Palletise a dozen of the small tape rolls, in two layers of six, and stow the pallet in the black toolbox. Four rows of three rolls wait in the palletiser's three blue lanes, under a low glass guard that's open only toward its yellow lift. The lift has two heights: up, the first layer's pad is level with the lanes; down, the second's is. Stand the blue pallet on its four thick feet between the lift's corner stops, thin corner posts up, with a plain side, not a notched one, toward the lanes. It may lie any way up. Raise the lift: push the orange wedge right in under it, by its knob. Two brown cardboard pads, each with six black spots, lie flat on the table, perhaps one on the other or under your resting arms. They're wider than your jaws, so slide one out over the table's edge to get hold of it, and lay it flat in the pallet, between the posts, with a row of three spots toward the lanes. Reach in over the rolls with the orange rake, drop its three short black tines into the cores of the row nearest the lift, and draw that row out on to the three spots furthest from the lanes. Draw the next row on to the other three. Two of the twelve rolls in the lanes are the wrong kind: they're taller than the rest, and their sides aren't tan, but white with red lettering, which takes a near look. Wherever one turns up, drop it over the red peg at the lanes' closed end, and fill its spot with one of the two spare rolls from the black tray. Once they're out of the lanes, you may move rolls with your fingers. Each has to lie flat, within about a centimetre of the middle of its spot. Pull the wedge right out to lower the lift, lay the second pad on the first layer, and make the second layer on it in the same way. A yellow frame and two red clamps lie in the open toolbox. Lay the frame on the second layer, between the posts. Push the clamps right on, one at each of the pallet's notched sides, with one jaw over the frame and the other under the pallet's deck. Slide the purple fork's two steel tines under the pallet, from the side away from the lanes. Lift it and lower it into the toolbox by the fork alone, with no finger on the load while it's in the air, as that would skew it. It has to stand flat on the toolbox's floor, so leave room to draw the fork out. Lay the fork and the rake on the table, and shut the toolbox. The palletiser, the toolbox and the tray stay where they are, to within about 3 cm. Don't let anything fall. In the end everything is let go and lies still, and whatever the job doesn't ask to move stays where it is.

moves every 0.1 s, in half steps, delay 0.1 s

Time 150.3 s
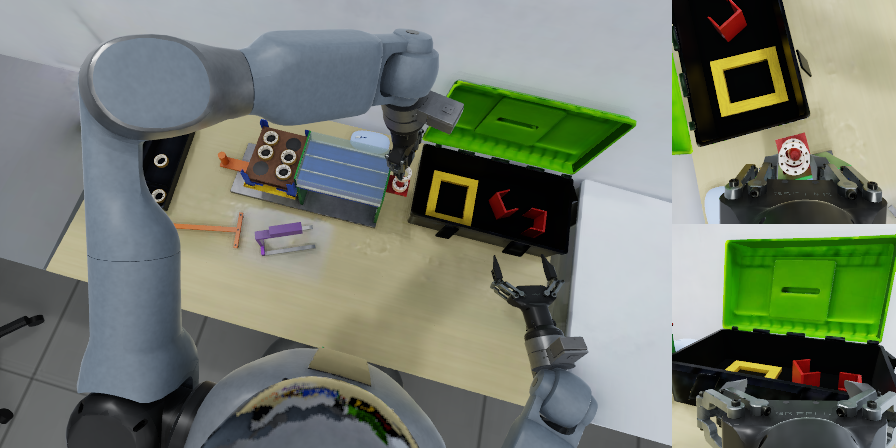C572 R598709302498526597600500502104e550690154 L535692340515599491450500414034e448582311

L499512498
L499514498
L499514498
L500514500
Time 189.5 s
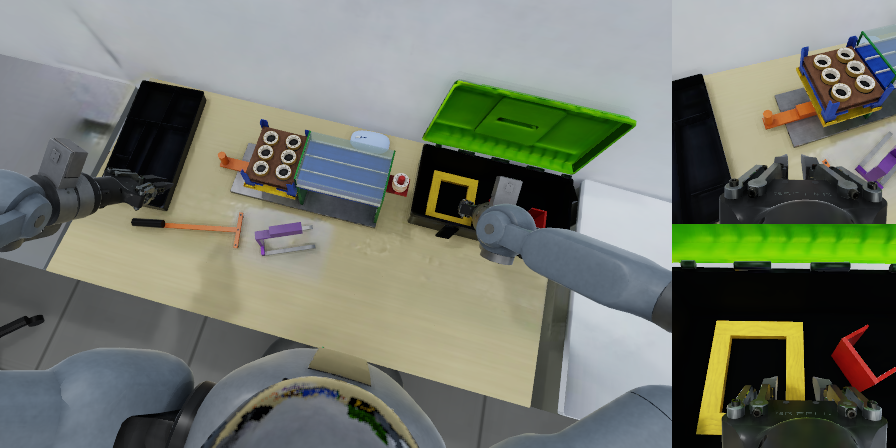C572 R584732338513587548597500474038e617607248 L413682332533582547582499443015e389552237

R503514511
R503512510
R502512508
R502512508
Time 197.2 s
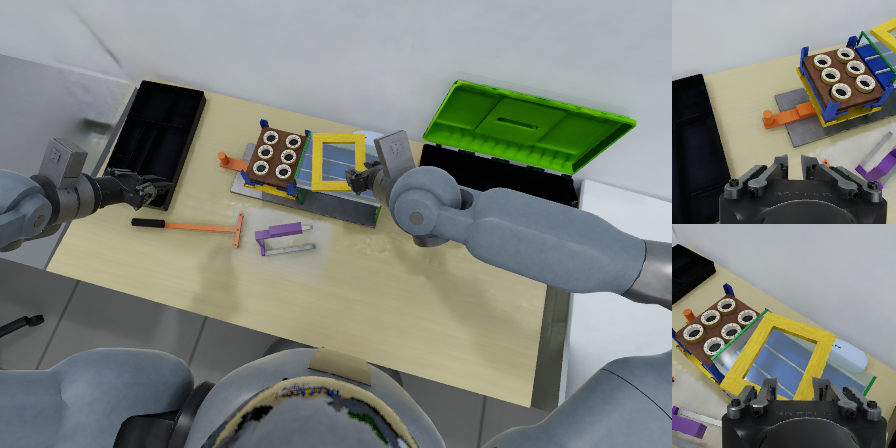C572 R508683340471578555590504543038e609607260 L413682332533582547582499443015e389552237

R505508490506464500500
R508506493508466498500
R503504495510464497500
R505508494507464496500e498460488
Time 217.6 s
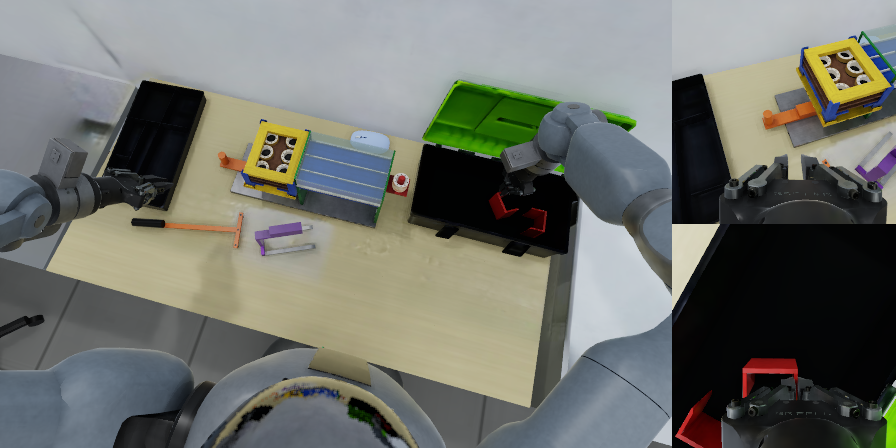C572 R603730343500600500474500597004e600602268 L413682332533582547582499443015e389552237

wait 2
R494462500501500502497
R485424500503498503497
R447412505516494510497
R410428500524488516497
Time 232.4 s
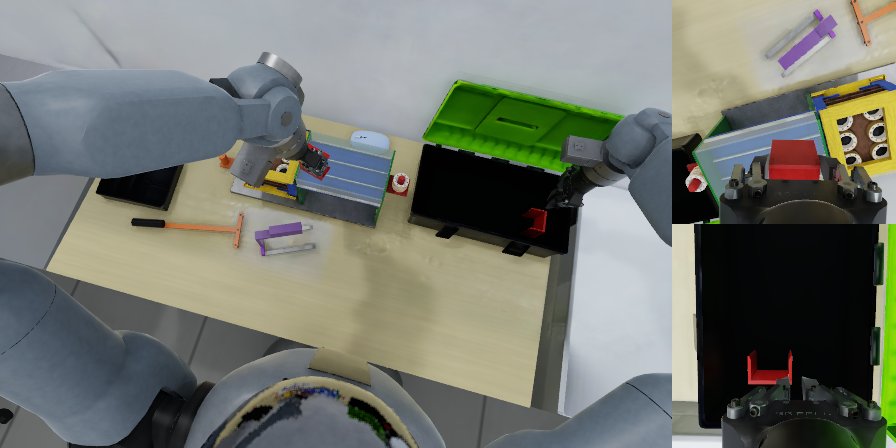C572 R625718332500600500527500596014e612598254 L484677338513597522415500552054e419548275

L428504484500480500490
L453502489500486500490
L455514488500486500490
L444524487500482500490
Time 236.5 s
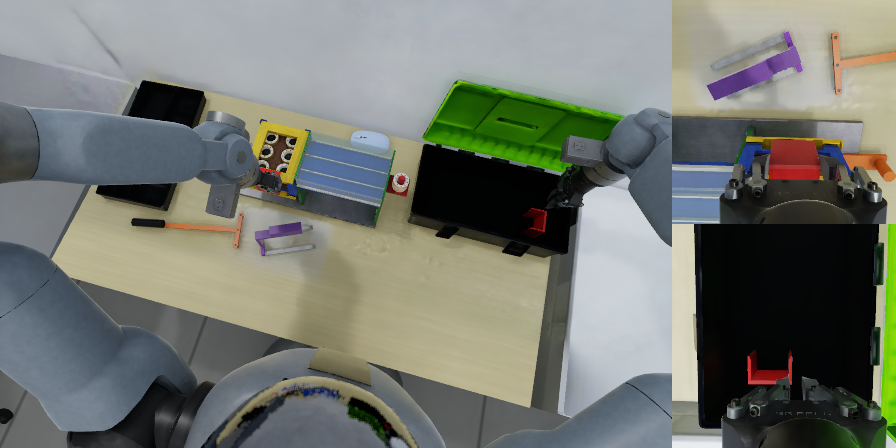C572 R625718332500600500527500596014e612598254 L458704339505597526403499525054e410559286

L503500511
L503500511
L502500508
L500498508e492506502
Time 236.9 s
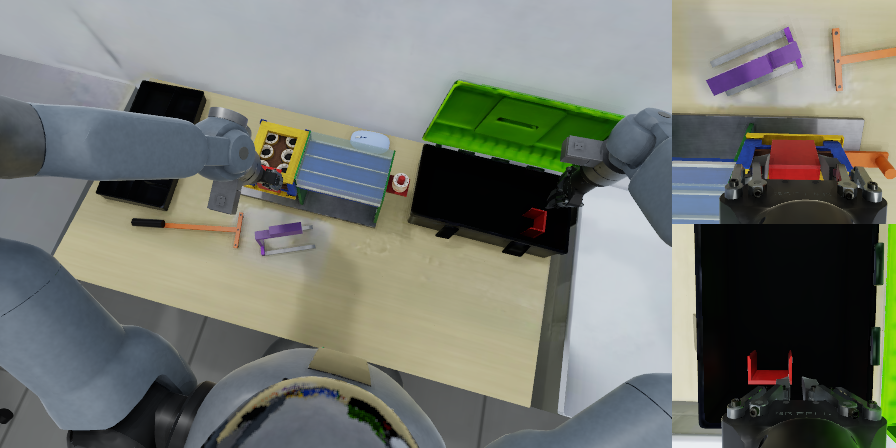C572 R625718332500600500527500596014e612598254 L458704341505597525403499525054e411560287

L500498508e492504500
L500498508
L500498506
L500498506
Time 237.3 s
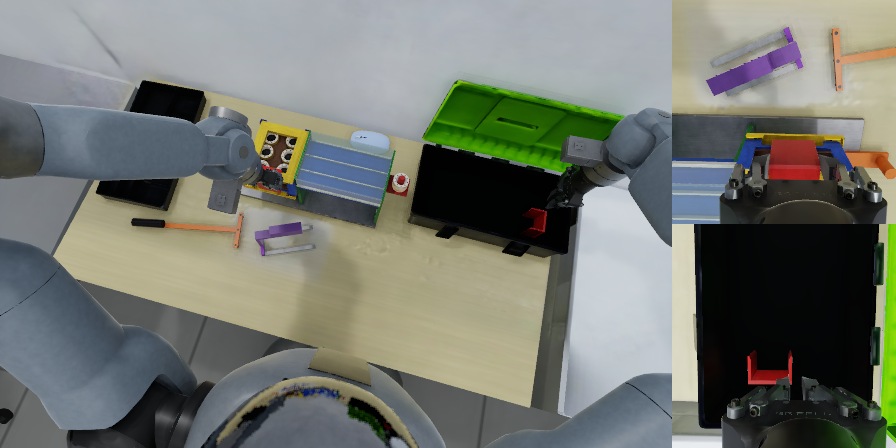C572 R625718332500600500527500596014e612598254 L458704341505597525403499525054e410560287

L500498508
L500498508
L500498506
L500498506
L500498508
L500498508
L500498506
R495514497500498500508 L500498506502500499514
R490528495500496500508 L500498508502500499510
R489554493498496501506 L500498506502500499508
R494568495
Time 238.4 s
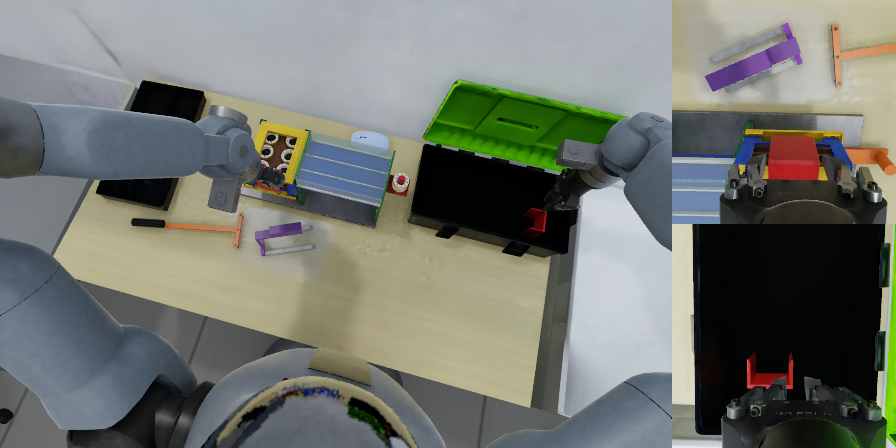C572 R624721331500600501526499597021e612599254 L458704342505596526403498525062e410560287

R501556498
R504524499 L500482492
R503504503 L498462488
R501498504 L495440491
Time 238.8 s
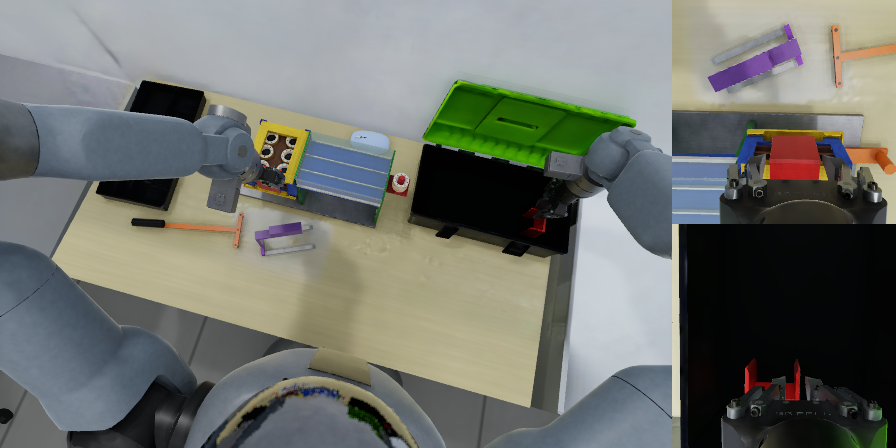C572 R623730330500600499525501597022e611604257 L459702341506596526403499526063e409559285

L494432493
L497430497
L497452497e479488465
L497462509e484496480
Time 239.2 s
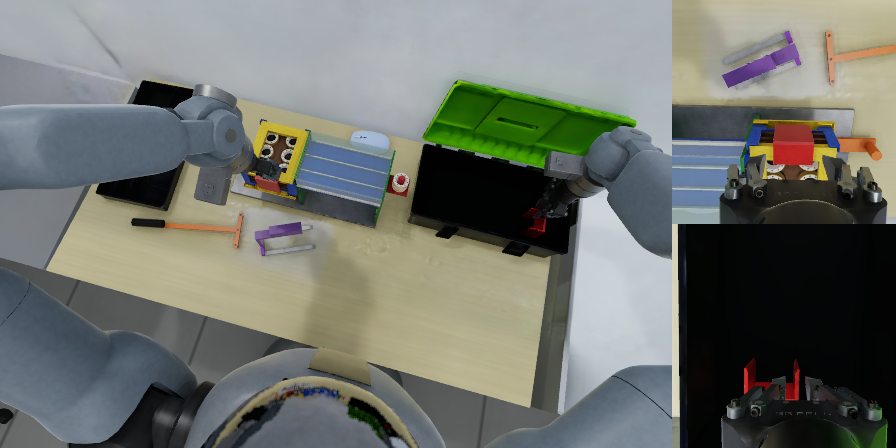C572 R623730331500600500525500597022e611604257 L458689340506596526403499525063e406554276

L501466516
L501466525
L499472519
L500476515499500498500
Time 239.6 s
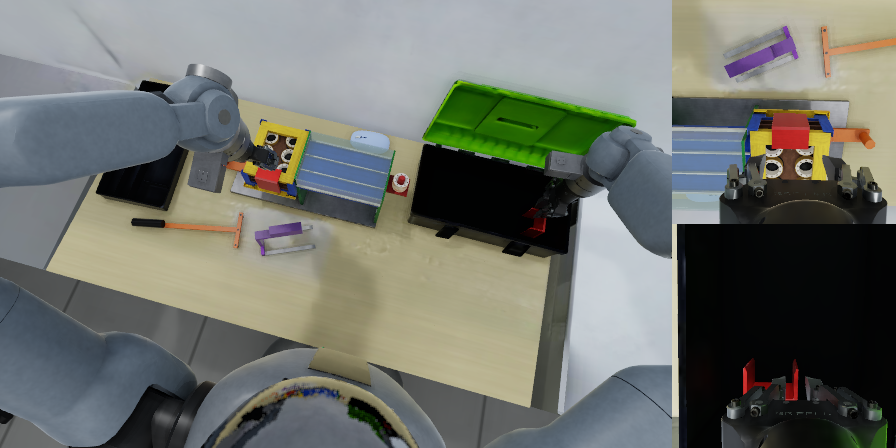C572 R623730331500600500525500597022e611604257 L458683342506597526403499525063e404553273

L502480512
L502484512
L502488508
L500488508e513490494
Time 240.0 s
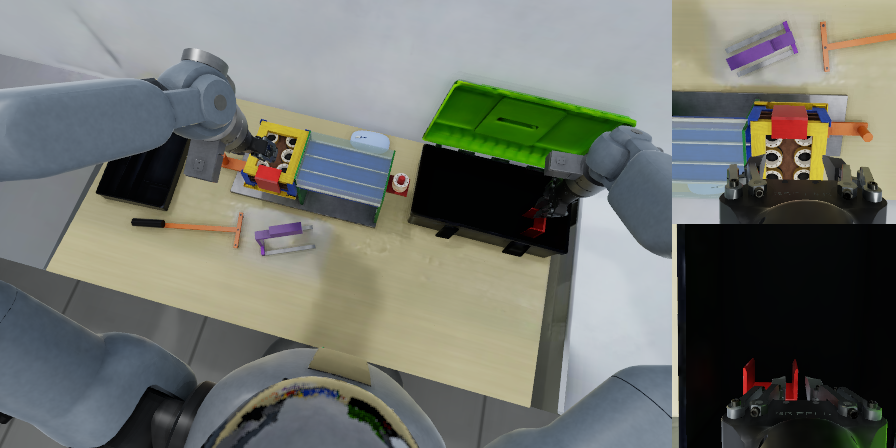C572 R623730331500600500525500597022e611604257 L458679345506597525403500525063e405552272

L500488506e515488494
L498488507
L499492504
L499494502
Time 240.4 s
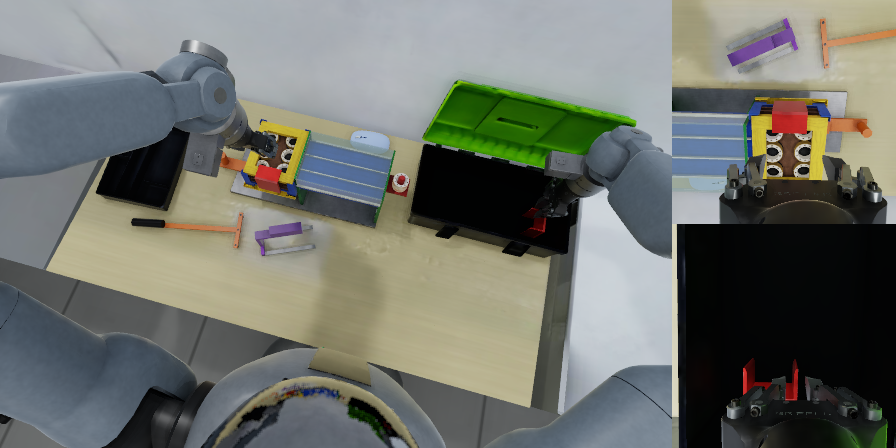C572 R623730331500600500525500597022e611604257 L458677346506596525403500526063e406551271

hold
hold
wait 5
R500500500500500500479
R500500500500500500479
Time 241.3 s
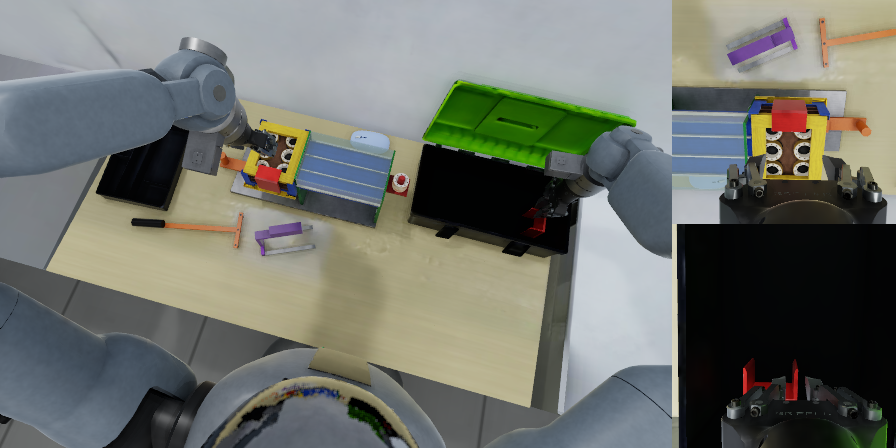C572 R623730331500600500525500597017e611604257 L458677346506597525403500526063e406551271

R500500500500500500488
hold
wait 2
R490460503502498501497
R483420505505496503497
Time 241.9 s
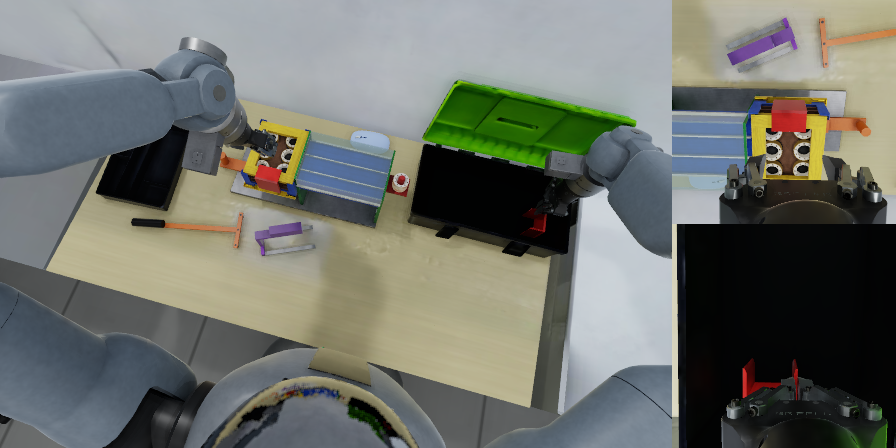C572 R623729331500600500525500597004e611603256 L458677346506597525403500526063e406551271

R461422518514490506497
R441450518520484511497
R434468509516484512497
R435468513516484512497
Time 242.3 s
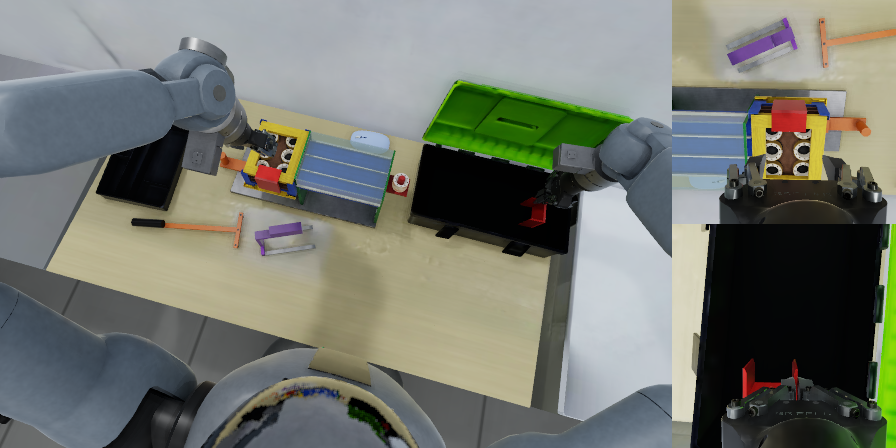C572 R615716334494599510518491598004e614596248 L458677346506597525403500526063e406551271

R432466518520482511497
R439470514517484509497
R435470513518484511497
R434468516520482513497
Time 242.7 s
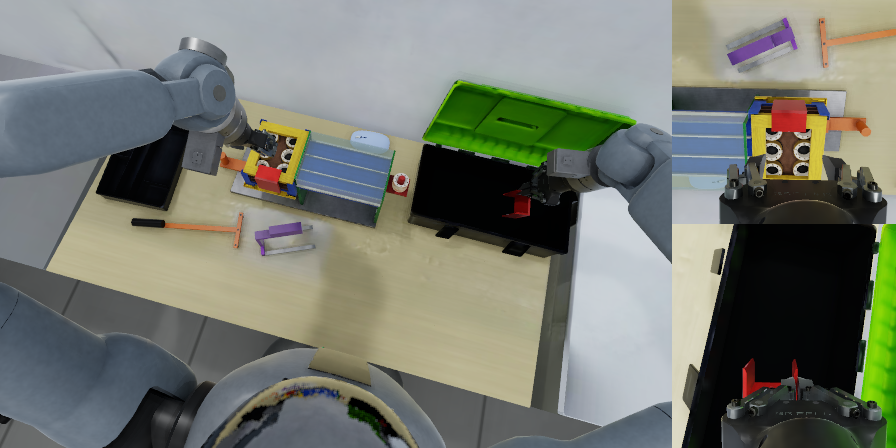C572 R603710337484596522508479597004e617594242 L458677346506597525403500526063e406551271

R439472512518484511497
R438470514517484509497
R434468516520482511497
R438470514518484511497
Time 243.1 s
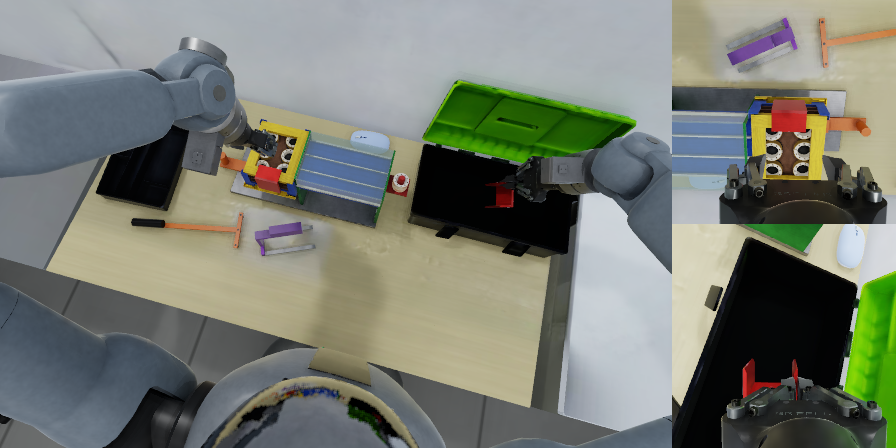C572 R591704341474591533499466594004e620594237 L458677346506597525403500525063e406551271

R439472512517486509497
R434468516520484511497
R437468513518484511497
R441470513518484511497
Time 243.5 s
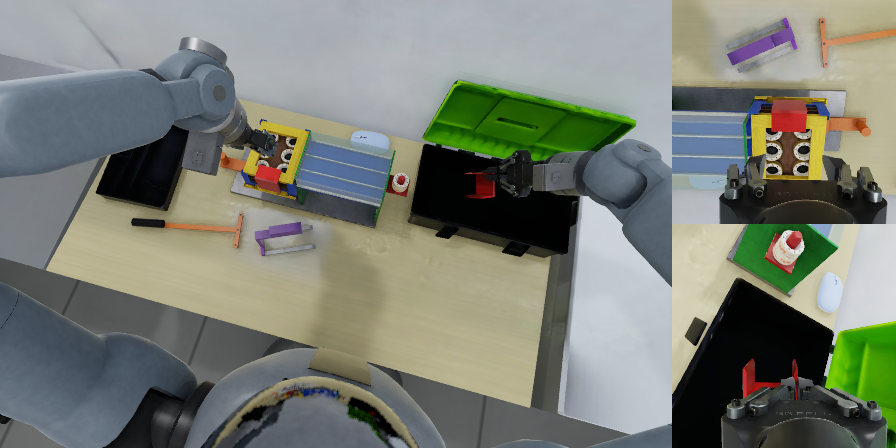C572 R578698345463583542493452588004e621595234 L458677346506597525403500525063e406551271

R435472513518482511497
R438476510516484510497
R439474512517484509497
R435472513520484511497e505518503
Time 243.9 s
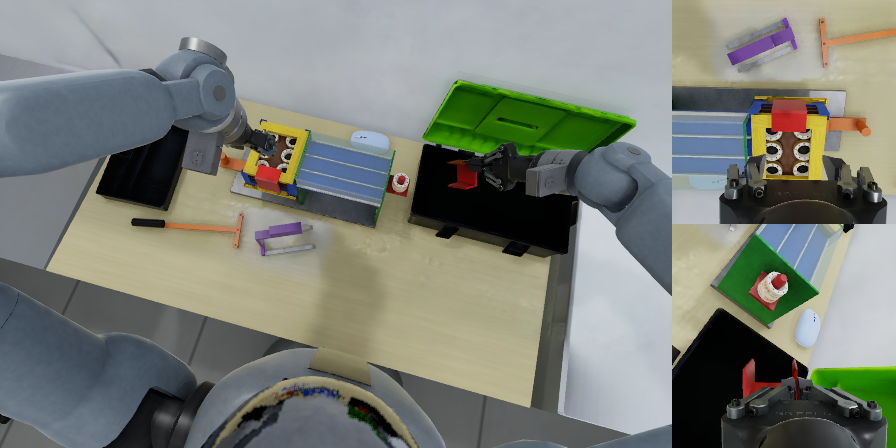C572 R566691348451573547487440579004e622597233 L458677346506597525403500525063e406551271

R438476510518486511497e504518505
R438476510516484512497
R437472513518482511497
R442472515517484509497
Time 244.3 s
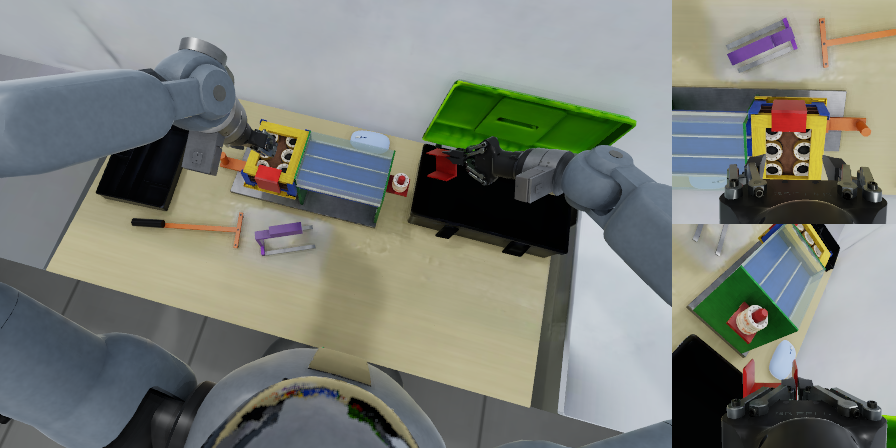C572 R553685351440562550484429568004e622600235 L458677346506597525403500525063e406551271

R444476515517486509497
R438472516520484511497
R443474513517486509497
R443474513517486509497
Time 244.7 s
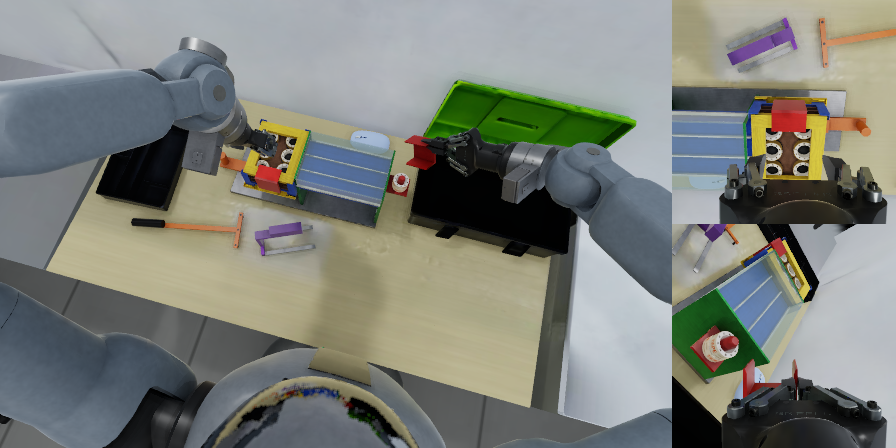C572 R541679354430550551483419556004e621602239 L458677346506597525403500525063e406551271

R438472514518484511497
R443476513516484510497
R445476510518484511497e493534527
R438474510522482512497e492542529
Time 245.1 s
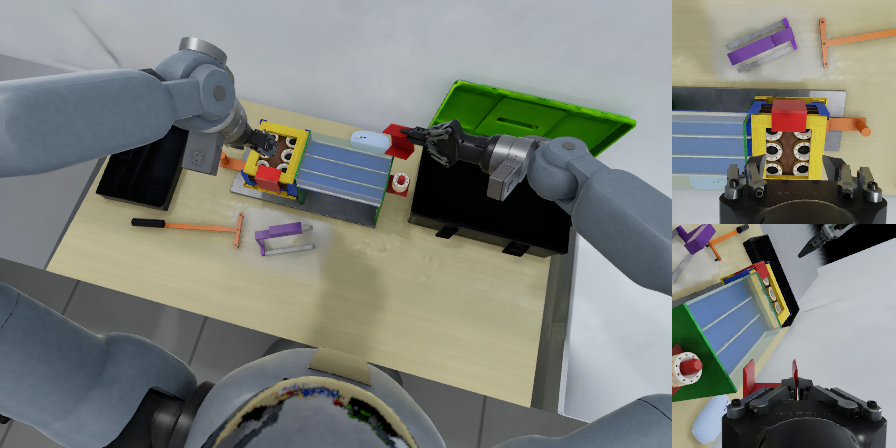C572 R529673357421537548484411542004e619606245 L458677346506597525403500525063e406551271

R450484507516486510497
R449486498518486511497
R441484492525480515497
R441500470526476517497
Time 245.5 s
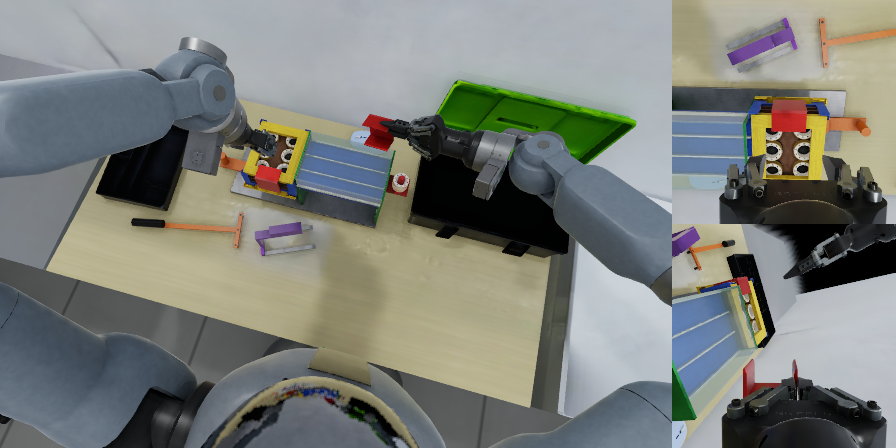C572 R517668357412522542488404526004e617613250 L458677346506597525403500525063e406551271

R456512457525478515497
R471528446520482513497
R481530449516486512497
R487528458513490509497e491510513
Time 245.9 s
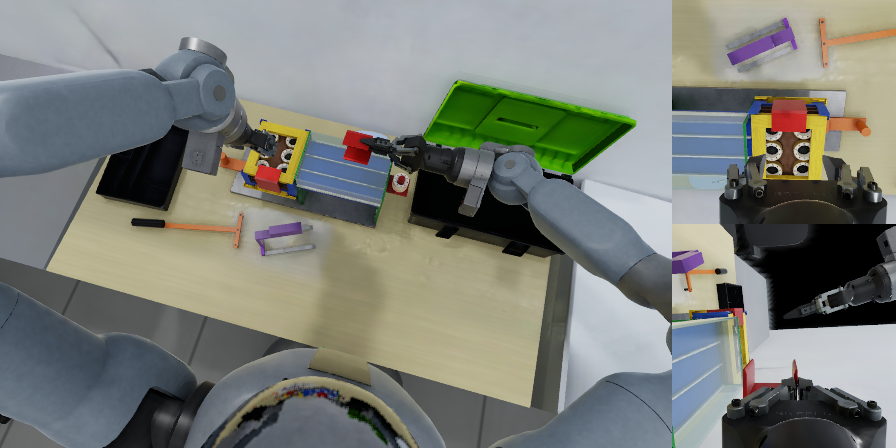C572 R509671347405506530496400507004e615623253 L458677346506597525403500525063e406551271

R493522469511492507497e489492518
R492522481507494502497
R499524498
R500524500
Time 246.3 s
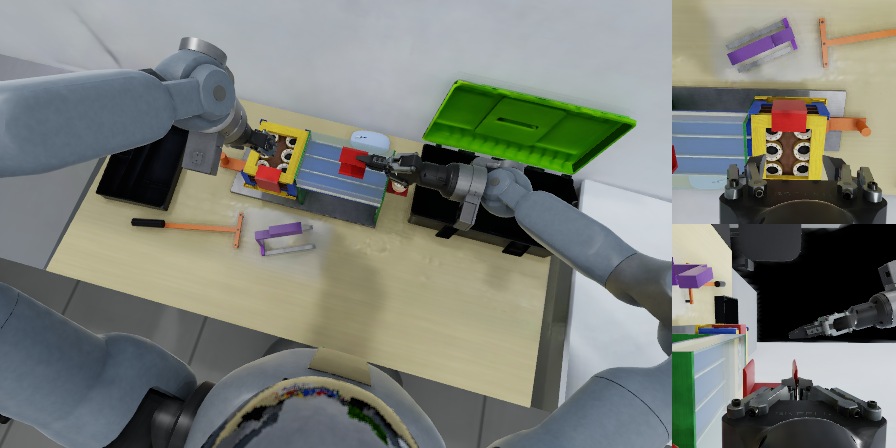C572 R507675342403500526500400500004e614625256 L458677346506597525403500525063e406551271

R498520499e485482521
R498516499e483476526
R498516499
R501514502
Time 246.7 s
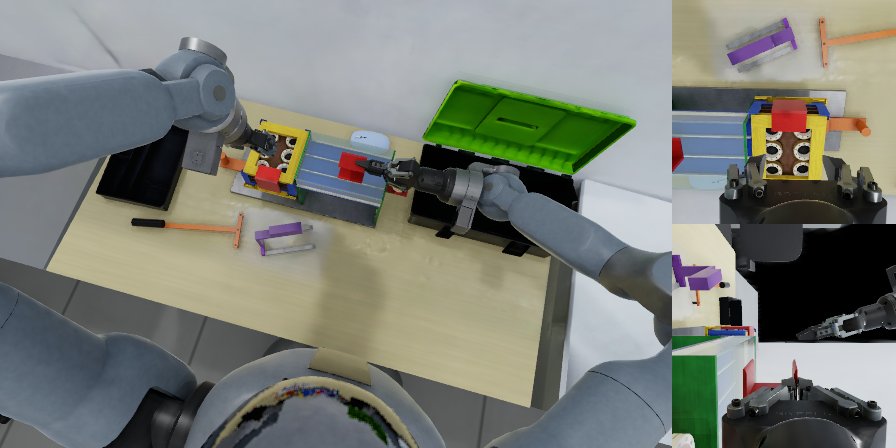C572 R507679341403500526500400500004e612624259 L458677346506597525403500525063e406551271

R500514500
R499512498e486486517
R498506499e488482516
R498504499
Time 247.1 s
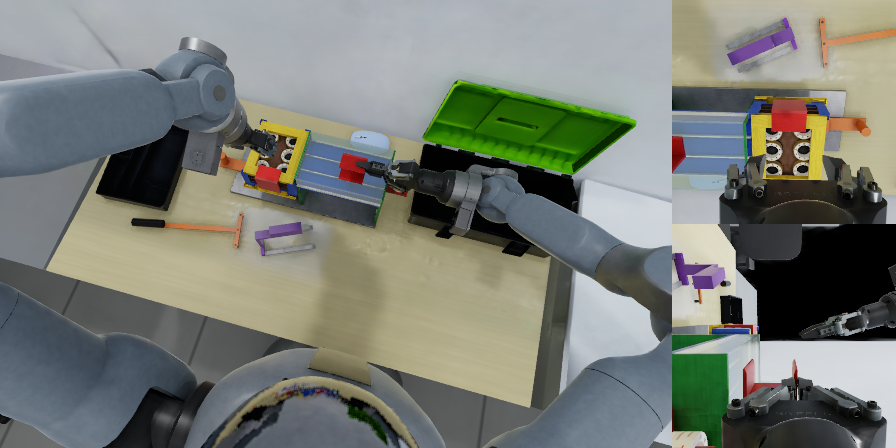C572 R507681341404499526501400500004e610623260 L458677346506597525403500525063e407551271

hold
hold
R500502500500500500514 L531498499500500500508
R500502500500500500511 L560496497500500500508
R500502500500500500508 L572496497501502502505
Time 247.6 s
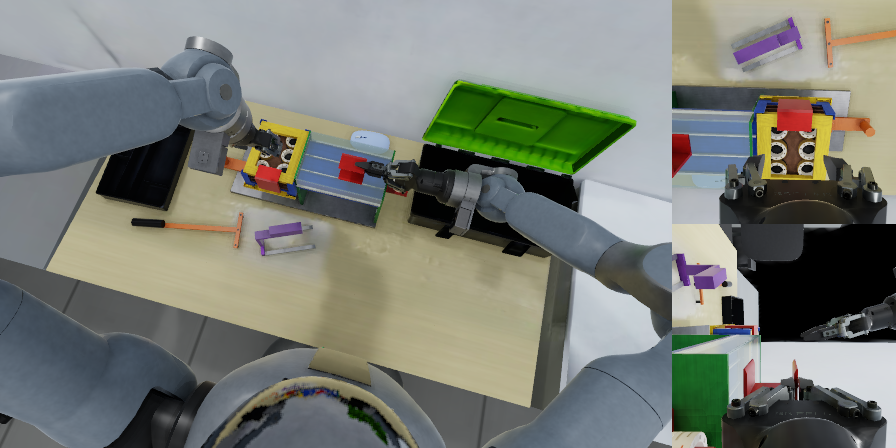C572 R507681341403500526500400500009e610622261 L462676346507597525403500525067e409550272

Re491484511 L546498499
Re489482514 L548498498
L560498499
R501496502 L574496497e537504525
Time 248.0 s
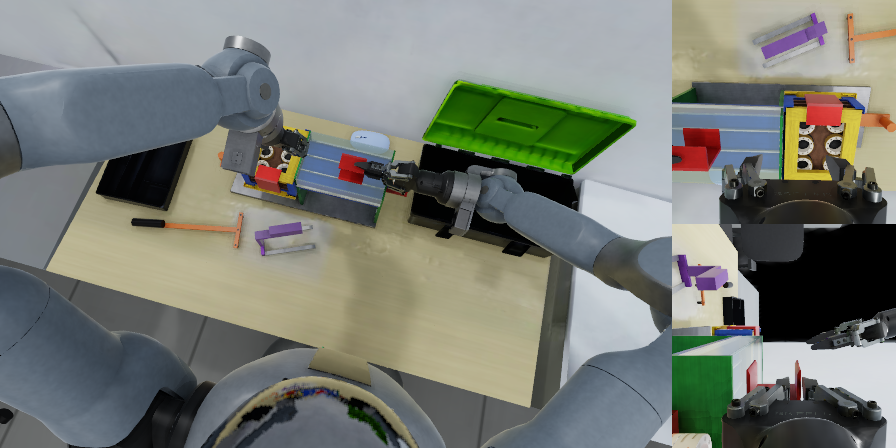C572 R507682341403500526500400500014e608620263 L474676345506597525403499525070e419548275

L550496500e515508521
R512496498 L552496499
R523498493e500482500 L562496498
R531500493e501480498 L574496497e531512528
